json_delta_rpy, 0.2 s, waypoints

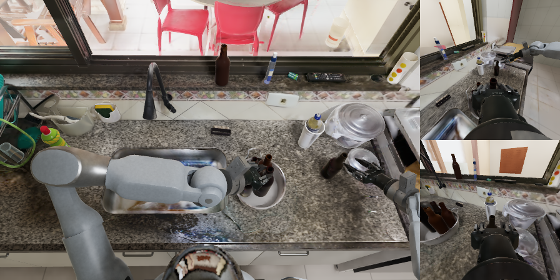R 481 -592 200, 81 33 -49, 38 -92 1, 55. L 379 -219 334, 41 -71 -57, -87 -50 0, 28. Camera 0 -4 1151, 52 -2 -85, -1 -100 1

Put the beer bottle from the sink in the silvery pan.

{"right": {"position": {"x": 0.2, "y": 0.1, "z": -0.1}, "rotation": {"roll": 0.0, "pitch": 0.0, "yaw": 0.1}}, "left": {"position": {"x": 2.8, "y": -4.2, "z": -3.1}, "rotation": {"roll": -0.1, "pitch": -0.3, "yaw": 0.2}, "grip": 0.00}}
